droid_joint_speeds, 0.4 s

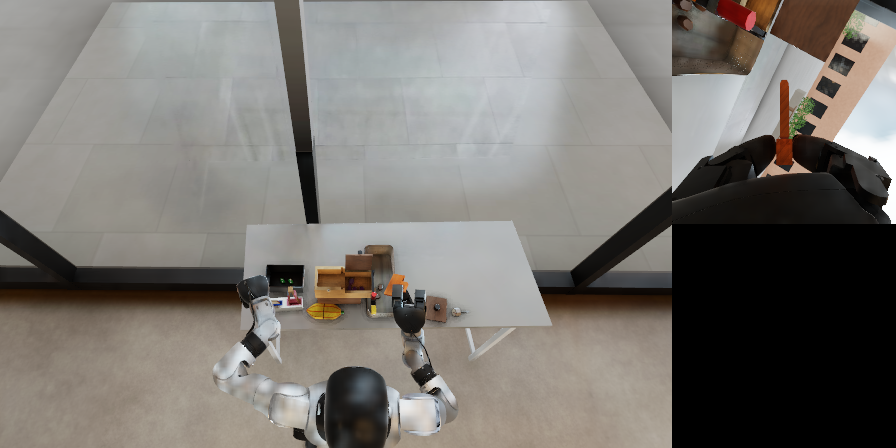R joints -9 -31 32 -10 -76 37 -50, 335 -135 198, 96 5 -26, 21 46 86, 10, tips -18 91 121, -16 109 113, -53 60 56. L joints -29 66 -42 -17 31 67 -24, 317 284 109, 5 12 -99, 97 24 7, 13, tips 1 72 126, 0 91 128, 42 40 59. Camera -97 22 1204, 53 4 -85, 5 -100 -1

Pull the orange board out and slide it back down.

[0.00, 0.00, 0.00, 0.00, 0.00, 0.00, 0.00, 1.00, 0.000, 0.000, 0.000, 0.000, 0.000, 0.000, 0.000, 0.000, 0.000, -0.08, -0.07, -0.17, 0.05, 0.11, 0.07, -0.04, 1.00, 0.000, 0.000, 0.000, 0.000, 0.000, 0.000, 0.000, 0.000, 0.000]
